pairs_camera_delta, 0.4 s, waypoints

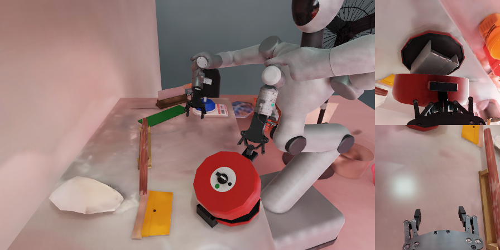R 37 -50 1070, -7 98 -21, -93 -14 -35, 69. L 211 91 749, -25 95 17, 79 30 -53, 0. Camera 646, -1 -86 -51

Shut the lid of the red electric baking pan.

R: grip=+1 | L: position x=+23 y=+35 z=+40 rotation rx=-0.2 ry=+0.3 rz=-0.1
